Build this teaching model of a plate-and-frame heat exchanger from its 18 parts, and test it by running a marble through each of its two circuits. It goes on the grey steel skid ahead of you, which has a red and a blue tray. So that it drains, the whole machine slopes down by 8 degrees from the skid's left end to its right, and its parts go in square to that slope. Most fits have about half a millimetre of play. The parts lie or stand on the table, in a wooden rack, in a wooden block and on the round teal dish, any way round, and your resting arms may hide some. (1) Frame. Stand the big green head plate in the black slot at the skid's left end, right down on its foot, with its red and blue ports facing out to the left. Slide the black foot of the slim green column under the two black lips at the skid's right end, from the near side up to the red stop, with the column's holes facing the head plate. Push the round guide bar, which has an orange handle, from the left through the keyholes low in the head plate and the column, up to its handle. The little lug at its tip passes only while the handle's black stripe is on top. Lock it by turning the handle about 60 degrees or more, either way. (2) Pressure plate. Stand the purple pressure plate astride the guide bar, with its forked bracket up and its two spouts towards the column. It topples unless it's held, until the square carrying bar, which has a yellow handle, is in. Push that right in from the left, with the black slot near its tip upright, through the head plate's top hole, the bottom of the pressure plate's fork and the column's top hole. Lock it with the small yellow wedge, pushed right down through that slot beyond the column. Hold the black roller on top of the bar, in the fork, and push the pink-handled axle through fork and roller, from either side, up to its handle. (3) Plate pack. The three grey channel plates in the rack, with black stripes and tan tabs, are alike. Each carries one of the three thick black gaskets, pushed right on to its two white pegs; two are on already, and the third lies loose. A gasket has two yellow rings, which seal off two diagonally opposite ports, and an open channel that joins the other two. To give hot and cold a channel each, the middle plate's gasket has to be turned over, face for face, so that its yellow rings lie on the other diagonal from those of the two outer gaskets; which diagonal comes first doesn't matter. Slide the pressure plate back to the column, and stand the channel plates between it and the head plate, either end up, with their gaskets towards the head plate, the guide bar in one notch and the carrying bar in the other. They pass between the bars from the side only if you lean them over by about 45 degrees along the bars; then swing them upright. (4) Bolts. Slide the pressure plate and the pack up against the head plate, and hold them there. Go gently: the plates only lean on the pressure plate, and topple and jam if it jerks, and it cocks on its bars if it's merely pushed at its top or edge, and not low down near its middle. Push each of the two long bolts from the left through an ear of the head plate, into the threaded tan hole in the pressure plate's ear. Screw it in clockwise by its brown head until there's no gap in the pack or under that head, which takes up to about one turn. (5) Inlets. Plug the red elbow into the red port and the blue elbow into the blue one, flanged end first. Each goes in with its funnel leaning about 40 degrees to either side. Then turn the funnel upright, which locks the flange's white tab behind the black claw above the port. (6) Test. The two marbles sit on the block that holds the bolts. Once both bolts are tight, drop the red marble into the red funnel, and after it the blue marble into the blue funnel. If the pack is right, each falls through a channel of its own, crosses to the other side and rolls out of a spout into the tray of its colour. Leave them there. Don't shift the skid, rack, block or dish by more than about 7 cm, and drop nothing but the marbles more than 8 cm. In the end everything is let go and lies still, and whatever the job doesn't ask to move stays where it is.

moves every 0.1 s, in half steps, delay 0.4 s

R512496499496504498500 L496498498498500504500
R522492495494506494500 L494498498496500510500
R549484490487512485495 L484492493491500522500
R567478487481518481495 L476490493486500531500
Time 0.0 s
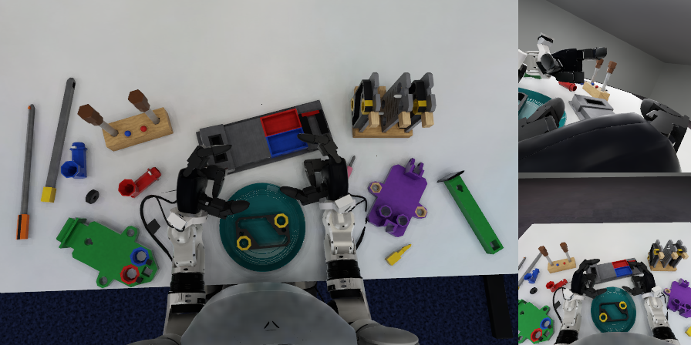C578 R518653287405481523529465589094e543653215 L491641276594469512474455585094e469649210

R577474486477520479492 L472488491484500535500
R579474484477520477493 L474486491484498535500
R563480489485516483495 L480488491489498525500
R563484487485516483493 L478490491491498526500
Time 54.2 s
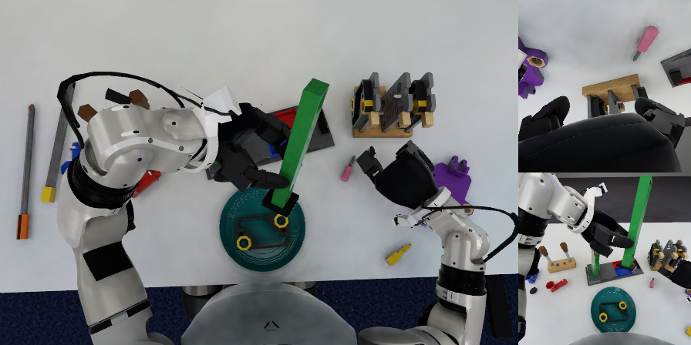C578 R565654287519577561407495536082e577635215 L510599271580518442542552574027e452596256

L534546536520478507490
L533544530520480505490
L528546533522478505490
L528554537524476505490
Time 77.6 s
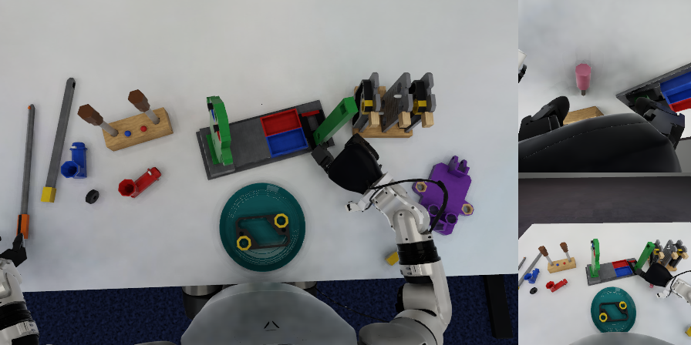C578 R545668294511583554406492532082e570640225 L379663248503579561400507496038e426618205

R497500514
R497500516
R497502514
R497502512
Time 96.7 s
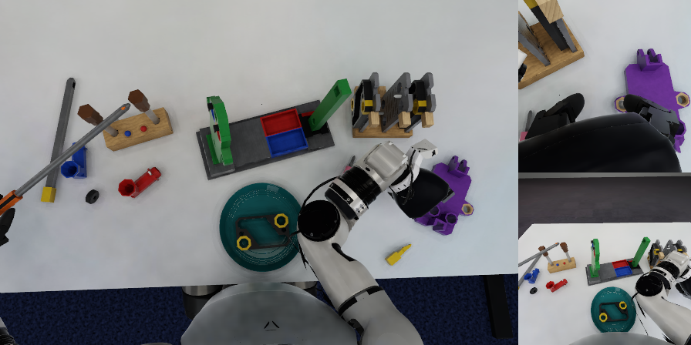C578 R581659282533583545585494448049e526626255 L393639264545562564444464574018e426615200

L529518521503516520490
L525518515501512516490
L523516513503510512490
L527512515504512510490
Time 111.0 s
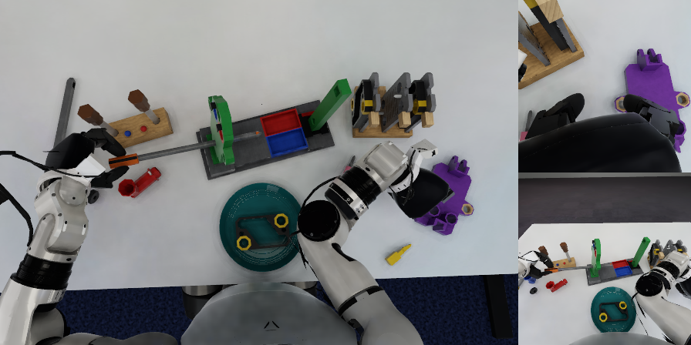C578 R581659282533583545585494448049e526626255 L437648285550586510475503597018e426615219

L514502503
L514502503
L516504503
L516504503
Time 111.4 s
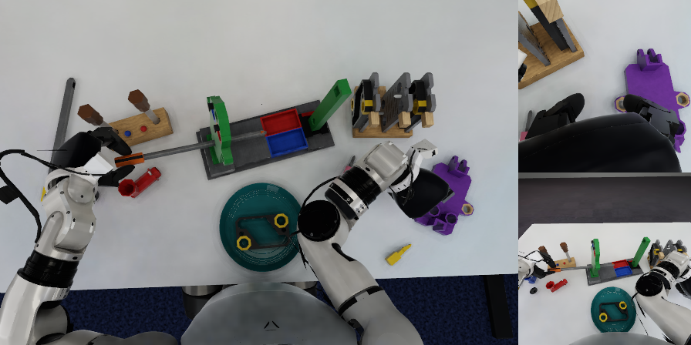C578 R581659282533583545585494448049e526626255 L439648285550586510475503597018e426616220

L514504503
L514502503
L516504503
L516502503
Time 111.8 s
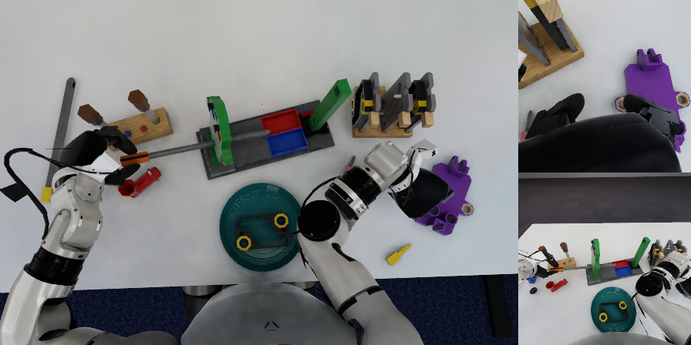C578 R581659282533583545585494448049e526626255 L442649286550586510475503597018e427617222

L516504503
L516504503
L516504503
L516502503
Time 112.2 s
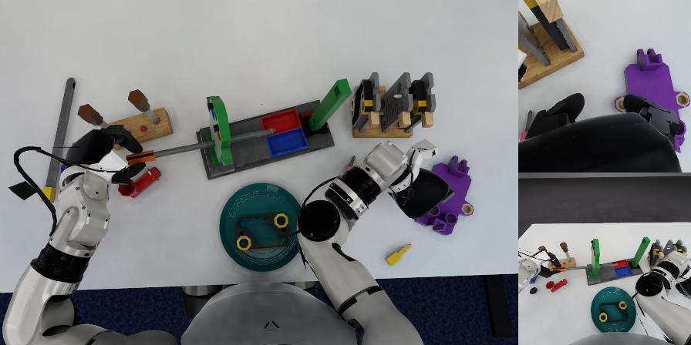C578 R581659282533583545585494448049e526626255 L444649287550586510475503597018e427617223

L516502503
L516502503
L516502505
L516504505
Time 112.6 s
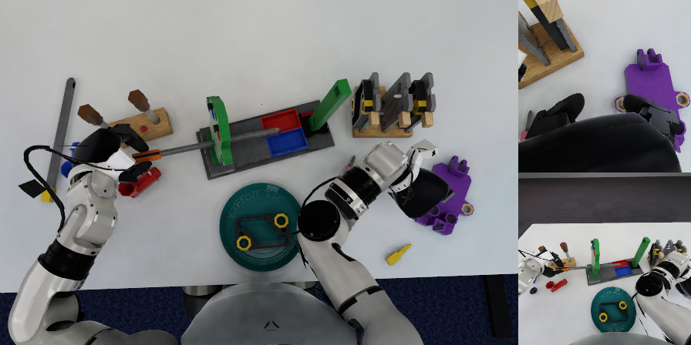C578 R581659282533583545585494448049e526626255 L446650287550586510475503597018e428618225

L516504503
L514502503
L516502503
L516502503
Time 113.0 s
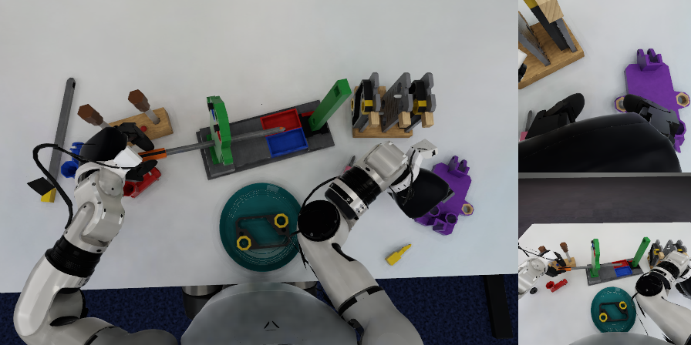C578 R581659282533583545585494448049e526626255 L449650288550586510475504597018e429619226

L516502503
L516502503
L516502503
L516502505
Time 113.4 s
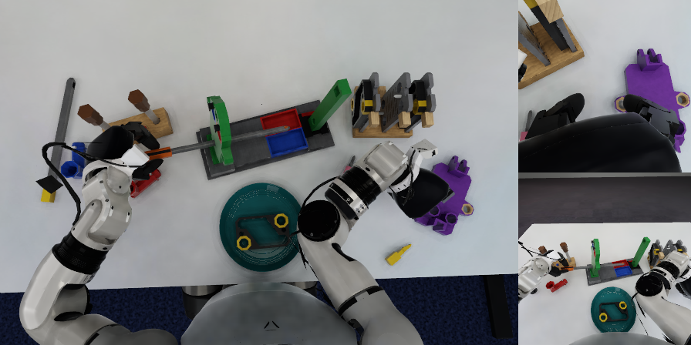C578 R581659282533583545585494448049e526626255 L451651289550586510474504597018e430620228

L518504505
L516502503
L516502503
L516502503
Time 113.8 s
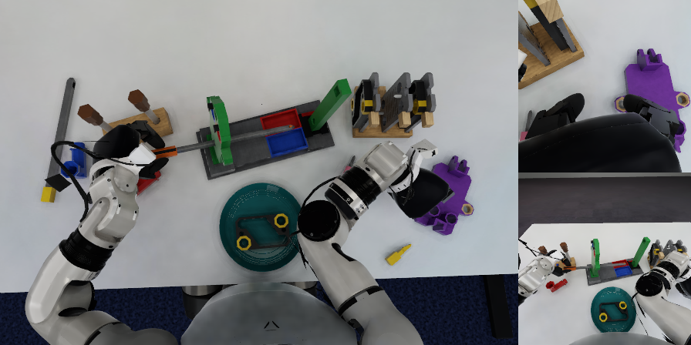C578 R581659282533583545585494448049e526626255 L454651290549586510474504597018e431621229

L516502503
L516502503
L518502505
L516502505
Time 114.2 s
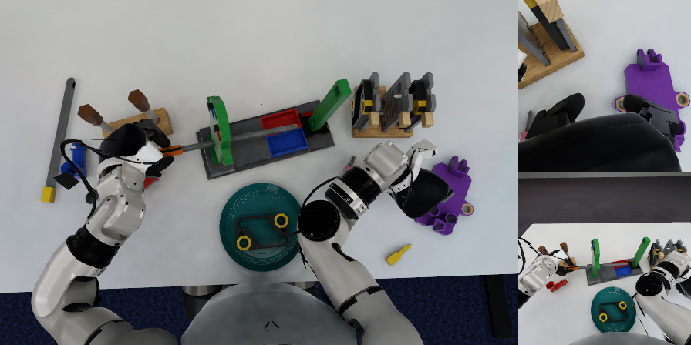C578 R581659282533583545585494448049e526626255 L457652290550586510474504597018e432622231

L516502503
L516504503
L514504503
L512502503
